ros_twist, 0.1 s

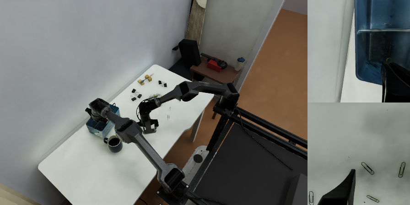R 339 53 25, -4 -4 -100, 69 72 -5, 98. L 594 231 122, 33 -4 -94, -93 -19 -32, 5. Camera -98 575 1120, 38 -51 -77, -80 -60 0

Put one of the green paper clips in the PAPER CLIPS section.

right_twist: {linear: {x: -0.008, y: -0.008, z: -0.028}, angular: {x: 0.00, y: 0.00, z: 0.00}}
right_gripper: {position: 0.098}
left_twist: {linear: {x: 0.000, y: 0.000, z: 0.000}, angular: {x: 0.00, y: 0.00, z: 0.00}}
left_gripper: {position: 0.000}
